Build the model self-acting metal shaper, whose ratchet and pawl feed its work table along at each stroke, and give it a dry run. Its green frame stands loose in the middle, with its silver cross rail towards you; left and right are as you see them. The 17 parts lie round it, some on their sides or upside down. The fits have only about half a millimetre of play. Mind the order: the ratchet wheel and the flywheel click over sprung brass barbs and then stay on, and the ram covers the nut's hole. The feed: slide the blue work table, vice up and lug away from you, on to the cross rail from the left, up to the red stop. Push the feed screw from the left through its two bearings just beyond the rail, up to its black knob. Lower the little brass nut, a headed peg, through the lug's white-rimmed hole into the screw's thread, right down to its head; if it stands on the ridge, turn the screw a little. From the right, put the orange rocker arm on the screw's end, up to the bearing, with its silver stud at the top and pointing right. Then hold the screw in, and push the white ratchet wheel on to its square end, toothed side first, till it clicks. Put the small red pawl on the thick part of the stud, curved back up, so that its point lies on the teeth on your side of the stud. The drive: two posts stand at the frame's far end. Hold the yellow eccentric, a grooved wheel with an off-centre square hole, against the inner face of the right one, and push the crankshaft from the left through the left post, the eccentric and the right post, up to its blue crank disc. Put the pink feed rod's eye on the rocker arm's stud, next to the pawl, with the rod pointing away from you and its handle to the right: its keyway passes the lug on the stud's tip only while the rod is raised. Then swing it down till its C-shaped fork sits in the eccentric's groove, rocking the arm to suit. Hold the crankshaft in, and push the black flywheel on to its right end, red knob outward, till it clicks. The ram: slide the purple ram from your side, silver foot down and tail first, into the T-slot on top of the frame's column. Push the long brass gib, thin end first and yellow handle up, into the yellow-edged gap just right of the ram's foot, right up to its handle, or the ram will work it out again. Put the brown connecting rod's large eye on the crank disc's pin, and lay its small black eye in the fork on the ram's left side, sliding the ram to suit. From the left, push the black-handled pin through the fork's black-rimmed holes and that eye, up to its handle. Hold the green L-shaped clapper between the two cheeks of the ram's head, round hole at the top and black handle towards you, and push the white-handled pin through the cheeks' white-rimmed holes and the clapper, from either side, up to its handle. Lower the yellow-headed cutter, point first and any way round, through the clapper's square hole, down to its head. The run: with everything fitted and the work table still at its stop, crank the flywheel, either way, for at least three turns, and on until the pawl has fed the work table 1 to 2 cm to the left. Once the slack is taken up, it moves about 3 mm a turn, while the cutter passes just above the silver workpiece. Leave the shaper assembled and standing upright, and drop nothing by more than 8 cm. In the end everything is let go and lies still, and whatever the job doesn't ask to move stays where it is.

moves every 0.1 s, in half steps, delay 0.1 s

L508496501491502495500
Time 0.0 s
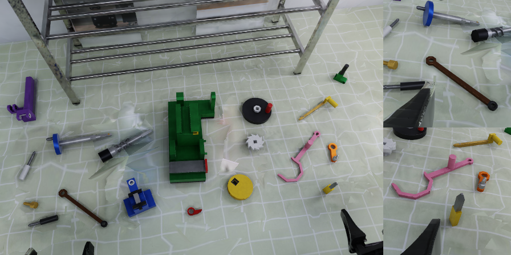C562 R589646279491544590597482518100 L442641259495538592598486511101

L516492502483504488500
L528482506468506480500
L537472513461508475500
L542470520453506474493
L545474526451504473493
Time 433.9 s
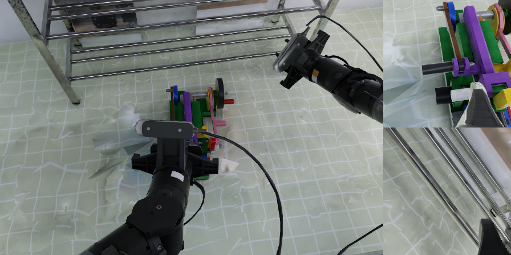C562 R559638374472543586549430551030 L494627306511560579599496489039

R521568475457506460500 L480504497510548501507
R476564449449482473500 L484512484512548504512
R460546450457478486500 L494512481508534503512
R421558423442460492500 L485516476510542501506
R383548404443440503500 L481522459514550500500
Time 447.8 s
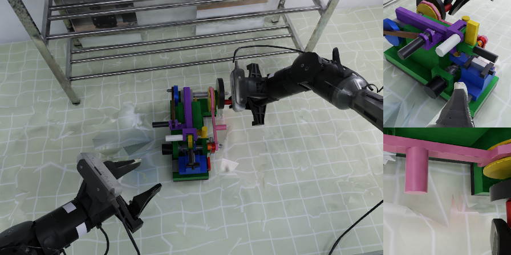C562 R526654344447581526492465593013 L481633292569538562566501425059

R501468540
R502478549
R499492552
R499502554
R498512558506504501500
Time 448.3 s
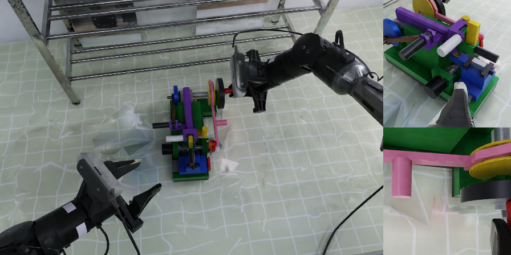C562 R525648349447581524491467594013 L481633292569538562566501425059

R501524555506504501500
R500534546
R501540538
R501548526
R500552516
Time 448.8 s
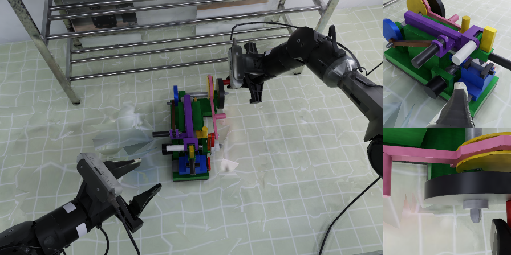C562 R525651357446580526492465593013 L481633292569538562566501425059

R500552502504500501500
R499552490
R499548476
R500534468
R502516466
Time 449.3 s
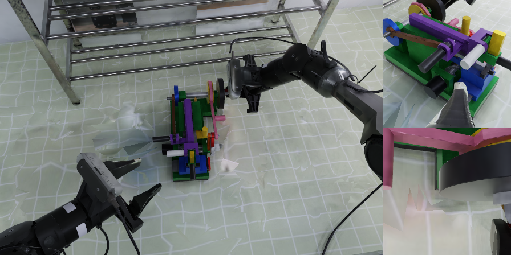C562 R525660355447580527493465593013 L481633292569538562566501425059

R502502468
R502492470504500501500
R502484468
R502478470
R503472474500500498500
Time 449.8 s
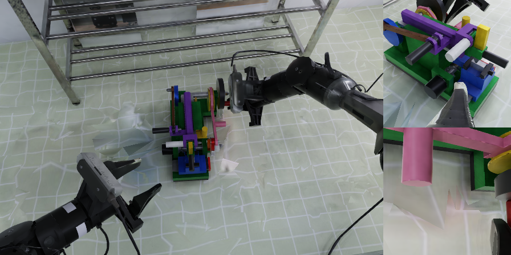C562 R526660347447580526493465593013 L481633292569538562566501425059

R502468484
R504464488
R504462501
R505460509
R502462518
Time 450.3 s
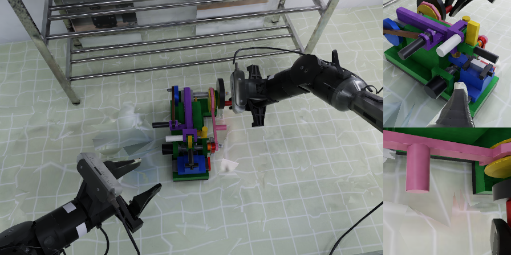C562 R526655344447581526493465593013 L481633292569538562566501425059

R500462528
R499468540
R498480548
R499492552
R499502554
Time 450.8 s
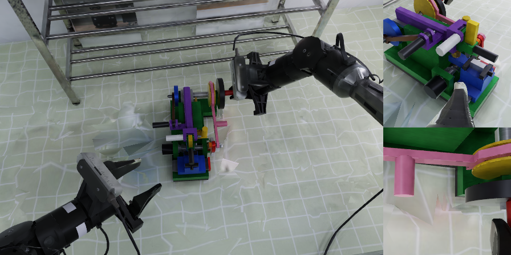C562 R526649348447581524490466594013 L481633292569538562566501425059

R499512556504504501500
R499524554506504501500
R500534546504504501500
R499540538
R499546526504504501500
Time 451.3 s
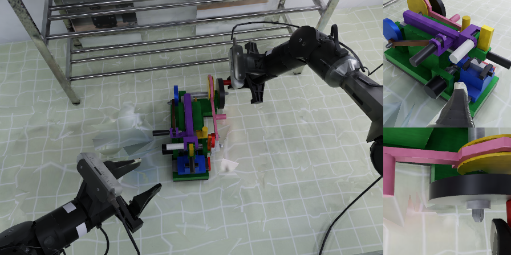C562 R525650356446581525491465593013 L481633292569538562566501425059

R498552516
R498552502
R497552492
R499542490
R500530486
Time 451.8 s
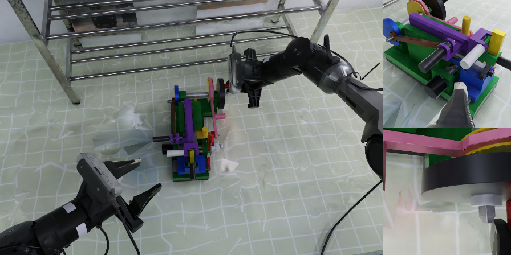C562 R525657357447580528494463593013 L481633292569538562566501425059

R500520486
R500514488
R499506492
R501504496
R501502494
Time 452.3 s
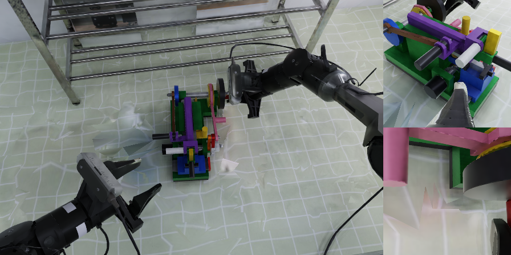C562 R526662353447581526493465593013 L481633292569538562566501425059

R501502492502500500500
R501502492
hold
hold
hold
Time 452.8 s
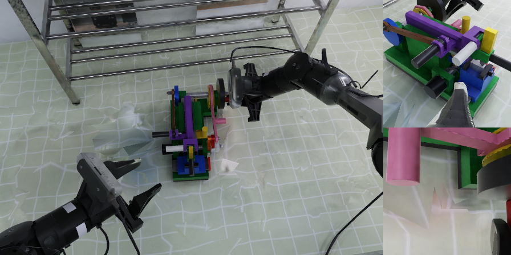C562 R526662351447581526493465593013 L481633292569538562566501425059

hold
hold
R501496496
R502492488502498500500
R501490474
R501486464
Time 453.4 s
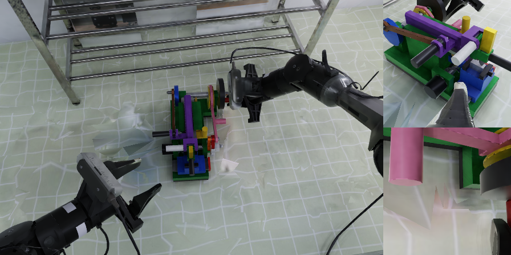C562 R526662350447580527493464593013 L481633292569538562566501425059

R502478466
R502472470
R503466478498500500500
R502462486
R504460497
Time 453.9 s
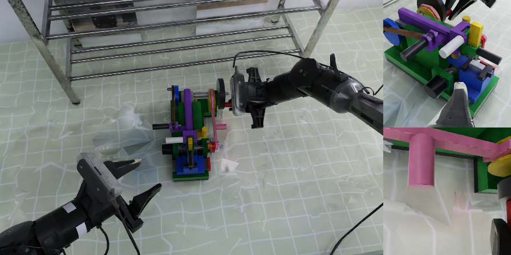C562 R526657344447580527493463593013 L481633292569538562566501425059

R503458506
R502460516
R501460526
R499466538
R500478544
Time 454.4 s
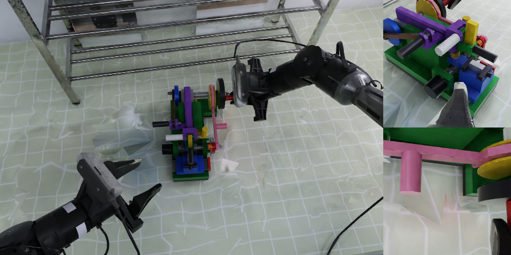C562 R526650346447580526491464593013 L481633292569538562566501425059

R500494546
R499504550
R499514552
R500524548
R499534538502504498500
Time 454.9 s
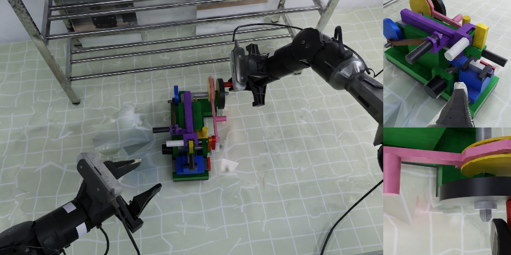C562 R525648354446580525491464593013 L481633292569538562566501425059

R500540530
R499544520
R498550512
R498550498
R498550488
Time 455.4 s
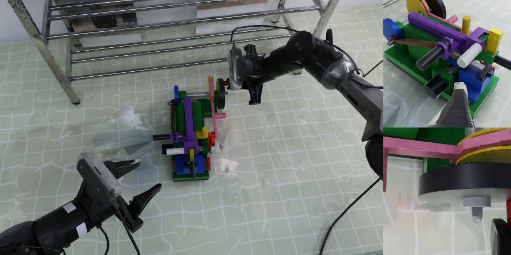C562 R525654358447580528493463593013 L481633292569538562566501425059

R499546474
R500536466
R501516462
R501502464
R501492464
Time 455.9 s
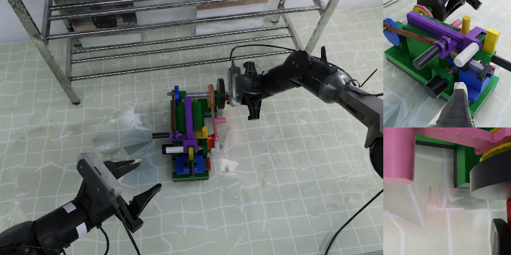C562 R526662352448581527493464593013 L481633292569538562566501425059

R501486462
R502476466500498502500
R502470470
R501466478
R500460484
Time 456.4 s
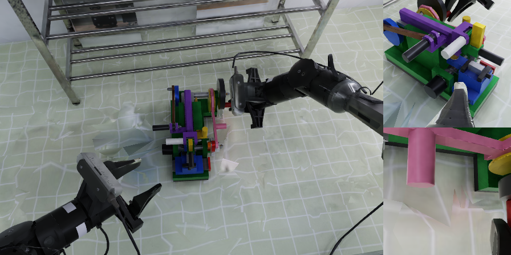C562 R526658345447580528493463593013 L481633292569538562566501425059

R503460496496500499500
R503458506
R502460516
R499462526
R499470538
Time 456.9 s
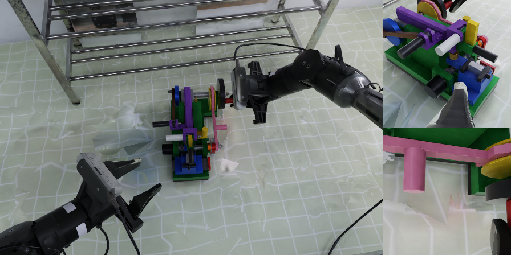C562 R526652345447581526492465593013 L481633292569538562566501425059

R498480544
R500494546
R497502550
R497514552
R498524548502504500500
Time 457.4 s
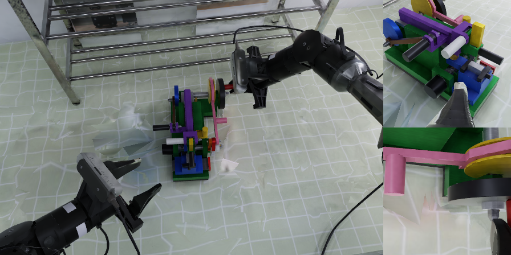C562 R526648352447581525491465593013 L481633292569538562566501425059

R499532538
R498538530502504500500
R497544520
R496550512
R496550497500500500500
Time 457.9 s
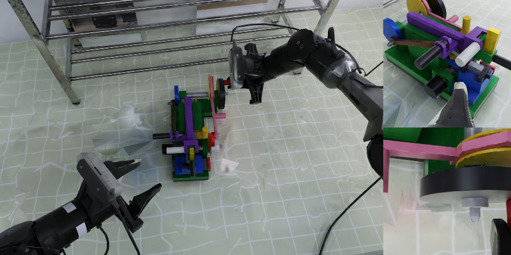C562 R525652358447580527492463593013 L481633292569538562566501425059

R498550488
R498538488
R500528484
R500520482
R500516482
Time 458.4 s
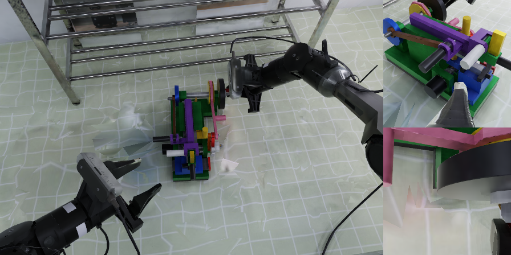C562 R526660355447580527493464593013 L481633292569538562566501425059

R500506486
R499504492
R499504490
R500504486
R500504484
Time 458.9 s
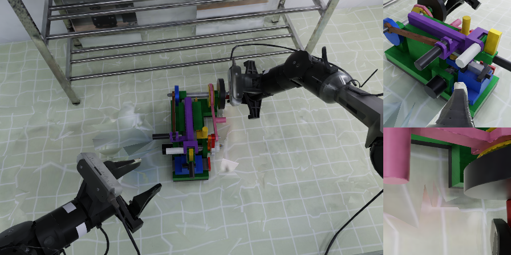C562 R526662353447580528493463593013 L481633292569538562566501425059

R499502490
R499502496
R500500498
hold
R500500498498500500518
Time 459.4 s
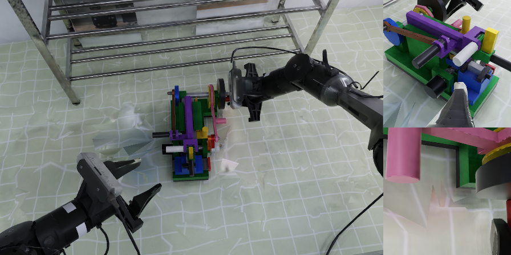C562 R526662352447580528493463593013 L481633292569538562566501425059

R498500498498500500518
R498500500498500500509
hold
hold
R497498504
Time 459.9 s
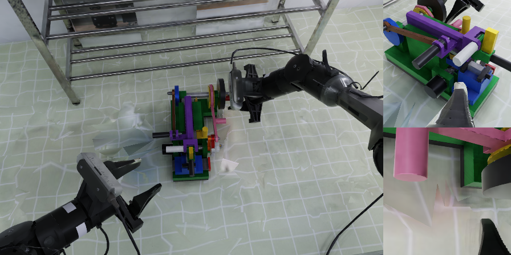C562 R526662351447581527492464593030 L481633292569538562566501425059

R497498504
hold
R508488501502500500500
R516478498504500503500
R525466491
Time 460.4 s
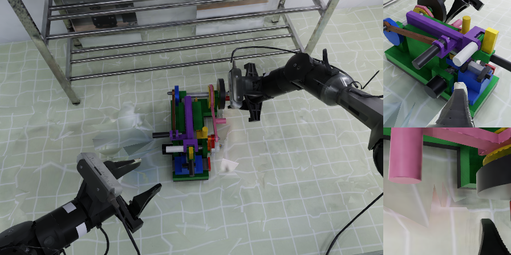C562 R526661351447580527493464593030 L481633292569538562566501425059

R532454486
R536450485
R539448483
R537454481498502500500
R537458481
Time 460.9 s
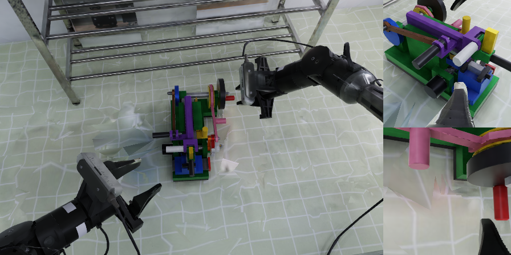C562 R531652348446579528493462592030 L481633292569538562566501425059

R528474486
R517488492
R511496495
R508500497
R508500497
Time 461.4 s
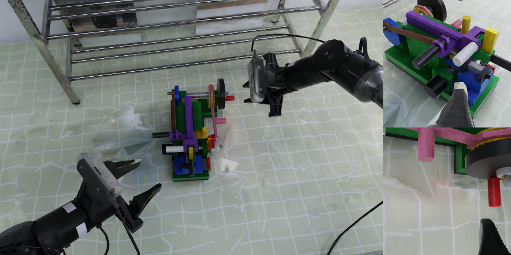C562 R534648347446580528493463593030 L481633292569538562566501425059

R508500497
R506498499
R504498501
hold
hold
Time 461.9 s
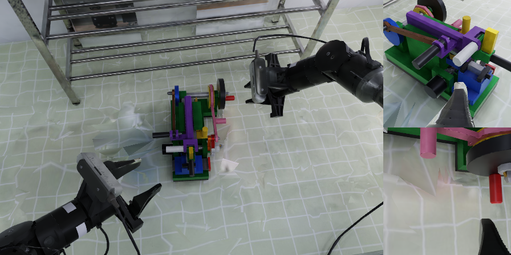C562 R535648346446580528493463593030 L481633292569538562566501425059

hold
hold
hold
hold
hold
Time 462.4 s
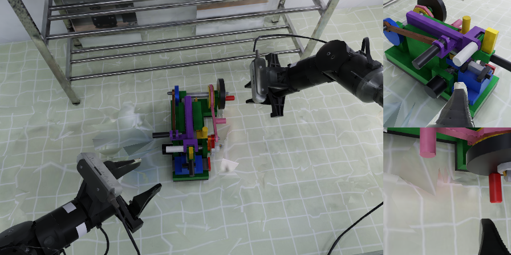C562 R535648346447580528493463593030 L481633292569538562566501425059

hold
hold
hold
hold
hold
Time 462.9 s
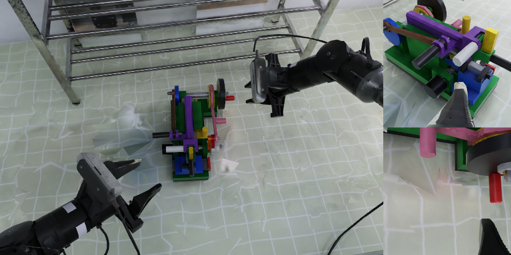C562 R535648346447580528493463593030 L481633292569538562566501425059

done
